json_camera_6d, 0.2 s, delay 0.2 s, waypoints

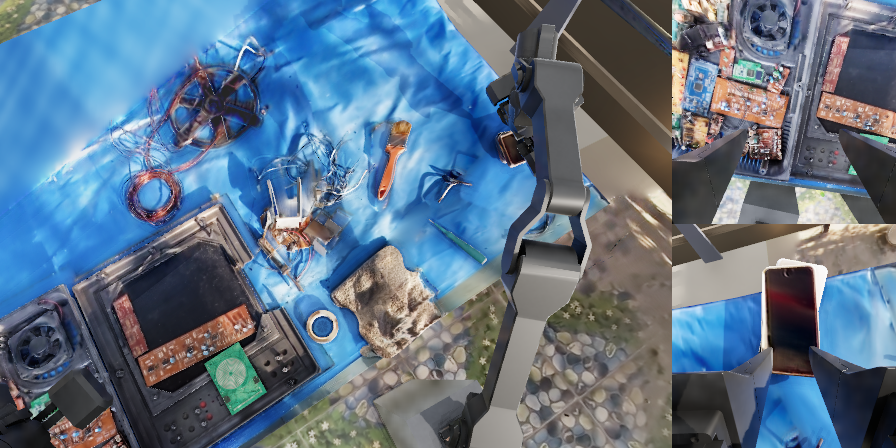R 354 -166 811, 36 12 92, 37 89 -26, 33. L -363 264 567, -13 15 98, 73 -65 19, 86. Camera 777, 0 -34 -94
{"right": {"position": [0.354, -0.166, 0.811], "rotation": [0.853, -0.440, -0.280, 0.373, 0.890, -0.260], "gripper": 0.033}, "left": {"position": [-0.363, 0.264, 0.567], "rotation": [-0.670, -0.742, 0.026, 0.732, -0.654, 0.193], "gripper": 0.086}}

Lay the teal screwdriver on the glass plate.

{"right": {"position": [0.350, -0.160, 0.810], "rotation": [0.823, -0.513, -0.243, 0.446, 0.850, -0.282], "gripper": 0.033}, "left": {"position": [-0.363, 0.264, 0.567], "rotation": [-0.672, -0.740, 0.023, 0.729, -0.656, 0.195], "gripper": 0.086}}
